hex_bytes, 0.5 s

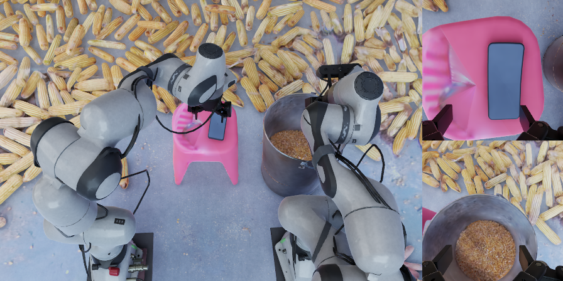R 354 1013 728, -1 88 48, 100 -2 4, 88. L -17 1135 754, -2 100 2, 99 2 -15, 87. Camera 1521, -1 86 51, 100 1 0

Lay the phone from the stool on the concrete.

80080080080080080000C8047FA80280D80E807024
